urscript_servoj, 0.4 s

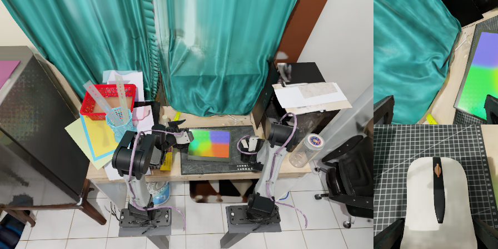R joints -17 131 28 55 -11 -12, 349 -290 34, 68 0 -74, -1 -100 -2, 61. L joints -13 103 26 58 33 56, 367 43 234, 65 -71 -26, -64 -33 -69, 84. Camera -198 49 1098, 57 -1 -82, -3 -100 -1
servoj([-0.2920, 2.2927, 0.4894, 0.9557, -0.1985, -0.2013]) # right
rq_move(82) # right
servoj([-0.2241, 1.7895, 0.4544, 1.0157, 0.5758, 0.9803]) # left
rq_move(16) # left

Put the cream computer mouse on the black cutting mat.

servoj([-0.2912, 2.3452, 0.4958, 1.0051, -0.1678, -0.1922]) # right
rq_move(100) # right
servoj([-0.2241, 1.7895, 0.4544, 1.0166, 0.5758, 0.9803]) # left
rq_move(13) # left
